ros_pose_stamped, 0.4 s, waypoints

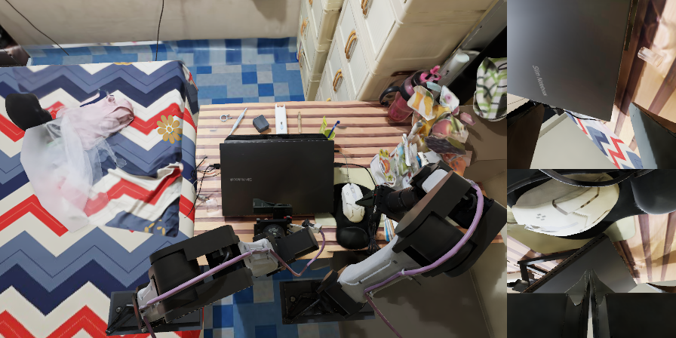R 239 -351 97, 10 28 -96, -92 39 2, 0. L 228 -53 83, 74 -2 -67, -67 2 -74, 86. Camera 27 -23 921, 38 -3 -93, -5 -100 0
right_pose: {position: {x: 0.2389, y: -0.3515, z: 0.0969}, orientation: {x: -0.547, y: 0.824, z: 0.090, w: 0.120}}
right_gripper: {position: 0.0000}
left_pose: {position: {x: 0.2278, y: -0.0531, z: 0.0831}, orientation: {x: -0.636, y: 0.657, z: -0.290, w: 0.282}}
left_gripper: {position: 0.0855}

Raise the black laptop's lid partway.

right_pose: {position: {x: 0.2390, y: -0.3515, z: 0.0969}, orientation: {x: -0.548, y: 0.823, z: 0.090, w: 0.120}}
left_pose: {position: {x: 0.2292, y: -0.0454, z: 0.0753}, orientation: {x: -0.638, y: 0.650, z: -0.289, w: 0.293}}
left_gripper: {position: 0.0867}
